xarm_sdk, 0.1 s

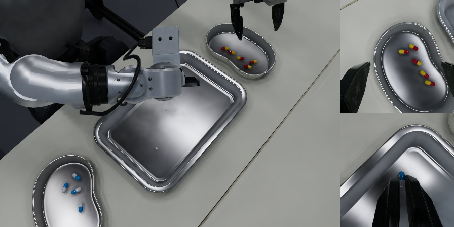R 262 91 46, -35 54 -77, 76 64 10, 6. L 351 278 83, 49 -32 -81, -54 -84 1, 81. Camera 483 -172 549, -29 33 -90, 77 64 -1
right.set_servo_cartesian([261.7, 91.2, 46.4, 172.4, -39.5, 134.6])
right.set_gripper_position(65)
left.set_servo_cartesian([351.0, 277.7, 83.0, 179.4, -35.6, -32.1])
left.set_gripper_position(842)

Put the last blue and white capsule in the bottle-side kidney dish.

right.set_servo_cartesian([261.5, 90.1, 52.8, 172.8, -39.6, 134.3])
right.set_gripper_position(0)
left.set_servo_cartesian([350.9, 277.8, 85.9, 179.2, -36.2, -31.8])
left.set_gripper_position(848)
